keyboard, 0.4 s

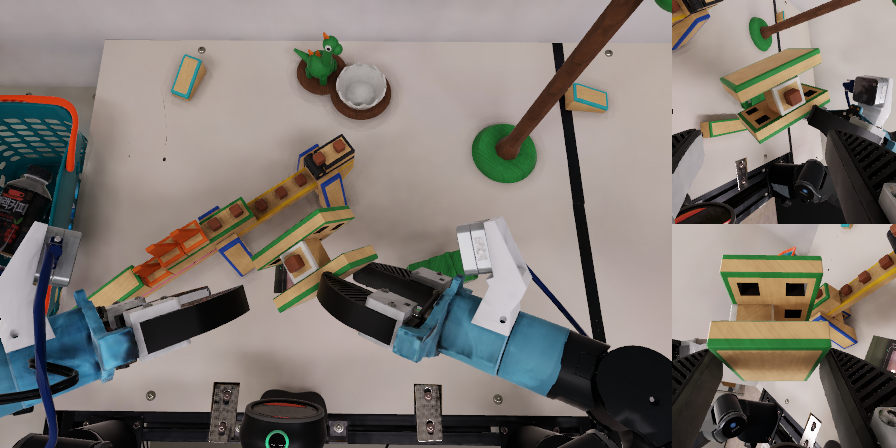R 12 457 75, -86 32 40, 47 82 34, 63. L -110 424 51, 80 46 39, 53 -84 -12, 80. Camera 690, 0 96 28, 100 0 0

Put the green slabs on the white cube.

R> a1 s1 x40 L> d1 s4 i13 e7 j8
